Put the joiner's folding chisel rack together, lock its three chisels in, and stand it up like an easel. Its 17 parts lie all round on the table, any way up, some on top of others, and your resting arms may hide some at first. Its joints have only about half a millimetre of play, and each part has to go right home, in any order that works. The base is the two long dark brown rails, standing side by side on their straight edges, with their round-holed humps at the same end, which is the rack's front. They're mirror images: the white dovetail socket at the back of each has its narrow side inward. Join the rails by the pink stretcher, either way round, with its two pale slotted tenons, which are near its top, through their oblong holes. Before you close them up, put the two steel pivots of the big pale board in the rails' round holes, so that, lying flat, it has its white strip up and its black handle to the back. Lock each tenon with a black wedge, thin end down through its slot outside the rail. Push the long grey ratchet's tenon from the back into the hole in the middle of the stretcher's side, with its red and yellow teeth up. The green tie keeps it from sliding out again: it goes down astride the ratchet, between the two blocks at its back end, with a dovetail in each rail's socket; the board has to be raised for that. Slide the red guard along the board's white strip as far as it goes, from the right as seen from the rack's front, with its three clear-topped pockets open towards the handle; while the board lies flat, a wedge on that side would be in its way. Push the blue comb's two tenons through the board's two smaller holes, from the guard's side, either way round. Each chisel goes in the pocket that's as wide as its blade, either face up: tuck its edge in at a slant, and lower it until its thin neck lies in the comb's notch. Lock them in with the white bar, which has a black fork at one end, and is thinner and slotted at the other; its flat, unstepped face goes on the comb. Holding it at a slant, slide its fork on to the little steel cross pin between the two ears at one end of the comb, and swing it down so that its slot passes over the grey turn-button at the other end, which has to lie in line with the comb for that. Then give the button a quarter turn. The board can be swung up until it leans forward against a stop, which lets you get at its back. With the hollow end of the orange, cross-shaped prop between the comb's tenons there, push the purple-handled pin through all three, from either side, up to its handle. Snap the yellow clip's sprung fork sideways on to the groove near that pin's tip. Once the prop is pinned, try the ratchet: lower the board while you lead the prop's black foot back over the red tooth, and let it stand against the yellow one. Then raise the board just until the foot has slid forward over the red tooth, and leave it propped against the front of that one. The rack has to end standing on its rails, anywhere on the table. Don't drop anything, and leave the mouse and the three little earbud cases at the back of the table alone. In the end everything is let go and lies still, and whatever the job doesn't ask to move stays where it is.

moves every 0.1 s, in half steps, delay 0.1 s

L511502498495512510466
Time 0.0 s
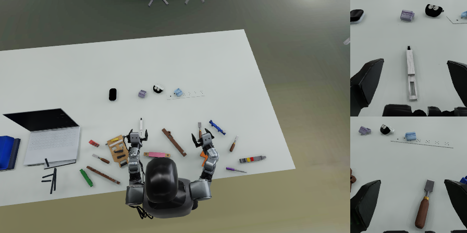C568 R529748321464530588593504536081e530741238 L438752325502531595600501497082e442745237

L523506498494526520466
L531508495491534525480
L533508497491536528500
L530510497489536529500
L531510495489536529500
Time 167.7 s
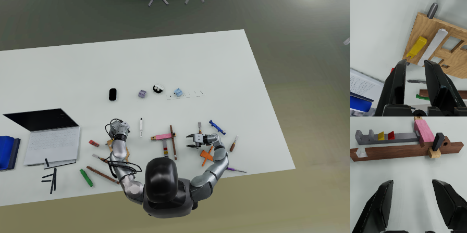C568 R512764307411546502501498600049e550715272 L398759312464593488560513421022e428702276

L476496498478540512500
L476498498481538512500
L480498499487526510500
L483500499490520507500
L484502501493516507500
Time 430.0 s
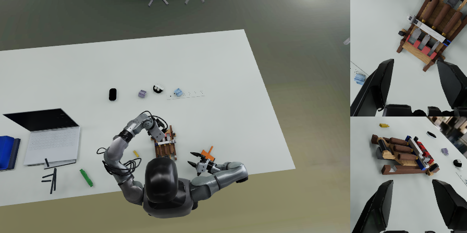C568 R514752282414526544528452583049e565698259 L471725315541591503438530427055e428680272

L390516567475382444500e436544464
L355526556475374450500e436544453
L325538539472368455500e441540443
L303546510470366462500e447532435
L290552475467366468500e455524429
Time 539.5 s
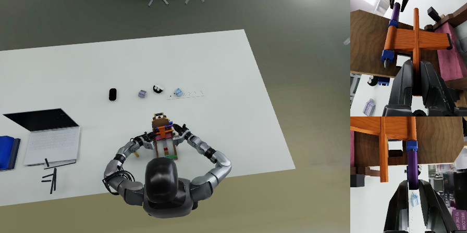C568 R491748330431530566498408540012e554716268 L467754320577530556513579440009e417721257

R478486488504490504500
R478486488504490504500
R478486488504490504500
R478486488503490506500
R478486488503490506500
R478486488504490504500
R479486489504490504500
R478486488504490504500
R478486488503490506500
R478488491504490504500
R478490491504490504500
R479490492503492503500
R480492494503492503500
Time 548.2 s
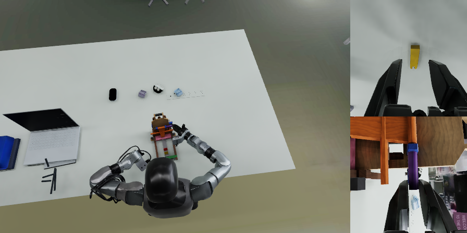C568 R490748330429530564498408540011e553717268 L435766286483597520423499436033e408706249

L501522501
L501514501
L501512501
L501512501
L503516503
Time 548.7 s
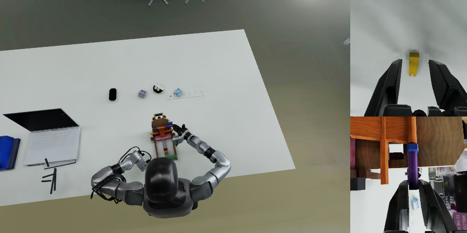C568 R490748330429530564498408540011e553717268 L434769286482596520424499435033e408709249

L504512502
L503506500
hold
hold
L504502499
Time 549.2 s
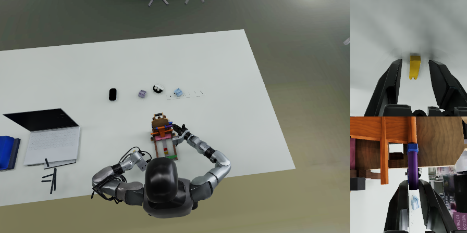C568 R490748330429530564498408540011e553717268 L435771286482596520424500435033e408709249

L503502497499500499466
L503502497499500499466
L501502499499500499480
L500502497499500499488
L500502497499500499489
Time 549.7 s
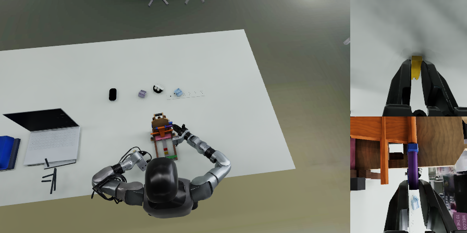C568 R490748330429530564498408540011e553717268 L435771287483596521424501436012e408710249

L500502497499498501489
L500498497
L500496497
L503496497
L504496499
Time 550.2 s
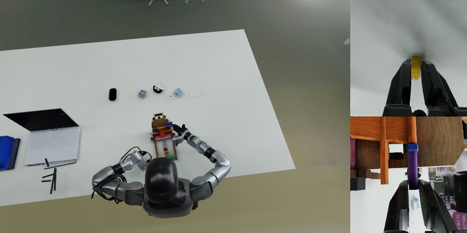C568 R490748330429530564498408540011e553717268 L435770286482596520424500435012e408709249

L503498500
hold
hold
L503472503499500496490
L504448504500500494490
L519438512496494479490
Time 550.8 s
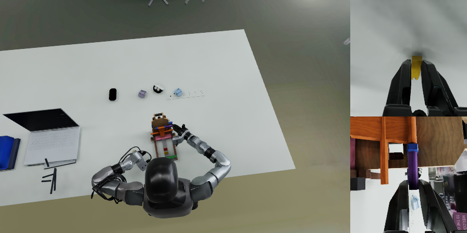C568 R490748330429530564498408540011e553717268 L434766287482596520424500435012e408708249

L533446518494490464490
L537456525491486456490
L537460528492484453490
L537462531492484453490
L537460531493484452490
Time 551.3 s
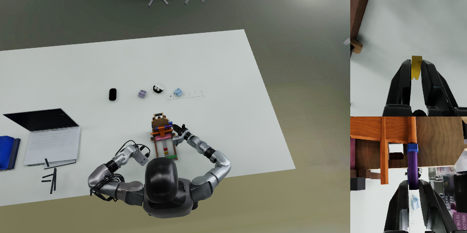C568 R490748330429530564498408540011e553717268 L440757292507599514433516427012e407703249

L537458534493484452490
L540456534494484450490
L540454537494484450490
L539454535494482450490
L540452537494484450490
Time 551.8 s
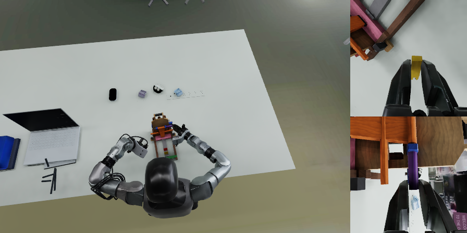C568 R490748330429530564498408540011e553717268 L447750298538592511451530418012e408703251

L537452536496482452490
L537450539496484452490
L536448538496484452490
L536448538496484452490
L534446536496482452490
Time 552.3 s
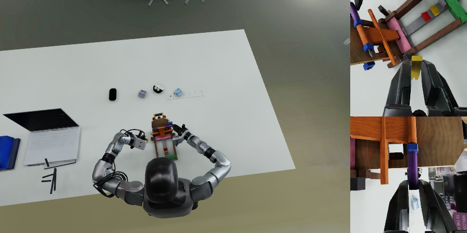C568 R490748330429530564498408540011e553717268 L455742305564575512473538411012e410707254

L533446538496482452490
L533446538494482450490e514528515
L533446538494482450490e515530513
L529444539496482452490
L529442539496482452490
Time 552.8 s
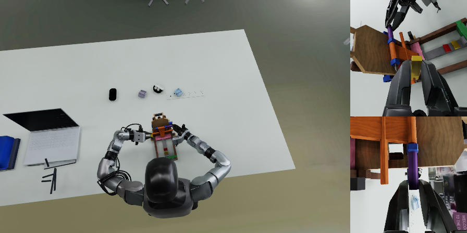C568 R490748330429530564498408540011e553717268 L462734311584551518497537407012e413712257

L529444539496482452490
L520462530497486462490
L511478523501490475490
L505490520502492482490
L507490519503494483490
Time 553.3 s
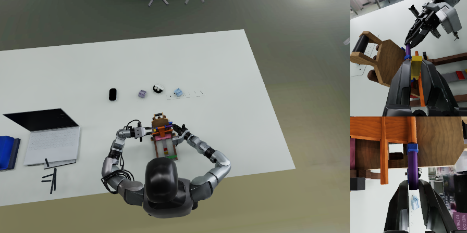C568 R490748330429530564498408540011e553717268 L466730317591533524514532406012e415716259

L507490516502496484490
L502486511503498489490
L501484507504498493490
L501482504503500494490
L503482503503500494490
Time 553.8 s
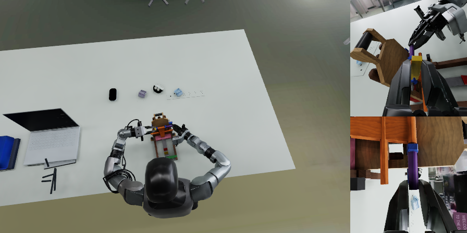C568 R490748330429530564498408540011e553717268 L466731318592529526517531406012e417718260

L503482503503500494490
L503482503503500494490
L503482503504500496490
L503482503504500496490
L501486504
L501486504
L501488504
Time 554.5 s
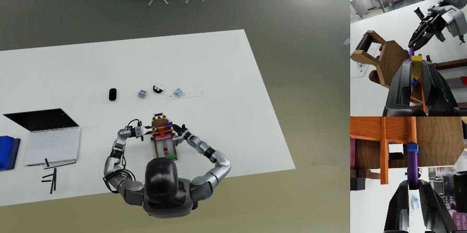C568 R490748330429530564498408540011e553717268 L467731318592528526517531407012e417718260

L500488503
L500488503
L501488504
L501488504
L500488503
L500488503
L501488504
L501488504
L498494504
L496500507502500496490
L496504507
L496506507
L497508506503500497490
L497510506
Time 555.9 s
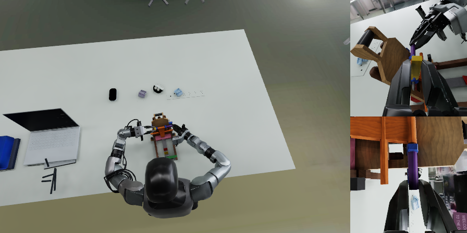C568 R490748330429530564498408540011e553717268 L466732319593526526518531407012e418719260

L498504504
L497500503
hold
hold
L501496501
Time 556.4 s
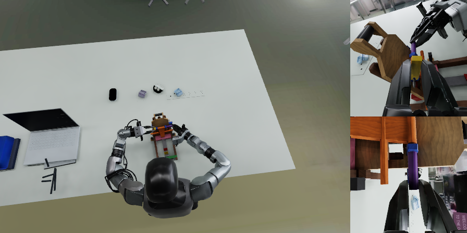C568 R490748330429530564498408540011e553717268 L465734320593526527518531407012e418720261

L503496500
L501496501
L503496500
L501496501
L503496500
L501496501
L501496501
L501496501
L503496500499500499490
L503498500
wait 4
L501502501
L501506501
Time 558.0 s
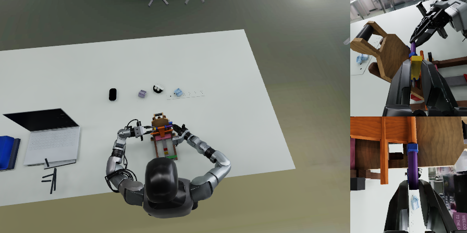C568 R490748330429530564498408540011e553717268 L466734320593526526518530406012e419720261

L500510503
L497512503
L497516503
L497516503
L499514501498500504490
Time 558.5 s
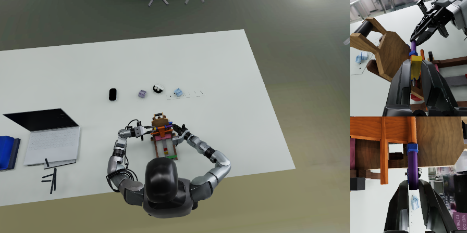C568 R490748330429530564498408540011e553717268 L465736320593525527519530406012e420721261

L497512500
L496514498
L496516498496500504490
L496514498
L497510497
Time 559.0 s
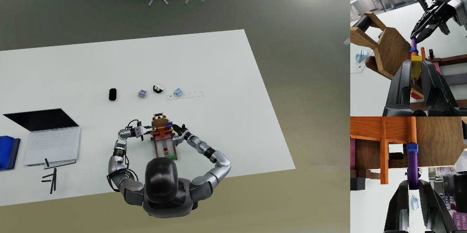C568 R490748329429530564498408540011e553717268 L465737321593526527519530406012e420721262

L499508499
L499508499
L497508497
L497508497
L499508499
L499508499
L497508497
L497508497
L499508499
L499508499
L497508497
L499504499499500501490
L500500500
L501496499501500499490
L503494500
L503494500
L500496500
L500496500
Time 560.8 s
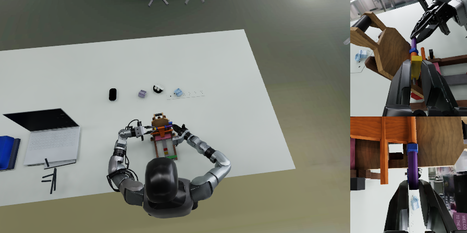C568 R490748329429530564498408540011e553717268 L465737321593526527519530406012e420721262

hold
hold
L500496500
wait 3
R500500500500500500514 L500498500503502500514
R500500500500500500514 L500498500503500500514
R501502501500500500511 L500500500500500500511
R506506500 L500504500
R506506500 L499506501
R507506502 L499506501
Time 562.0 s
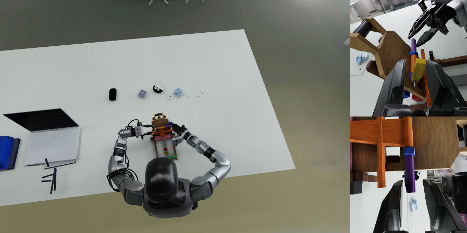C568 R489747329428528564499408539024e554716268 L466736321593525526518531407024e420721262

R507508502 L497506500
R523502484 L485486495
R541496467497504494500 L471466492496498501500
R525510457493514487494 L479448501491494511500
R500526459492526480494 L495442513488492522500
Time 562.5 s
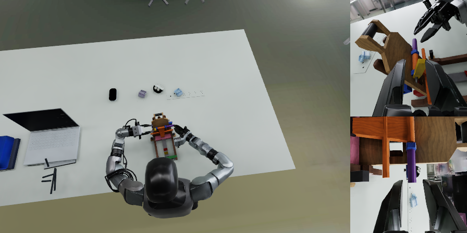C568 R493746325431530566497408539022e555716266 L462731320592529527518531407024e418717262

R487540466491534473500 L509452524483490532500
R490550469488536467500 L515476527478488538500
R501538480491526476500 L512492530477486543500
R512524492496514484500 L505500531477482546500
R516516496497504491500 L506504530476482545500
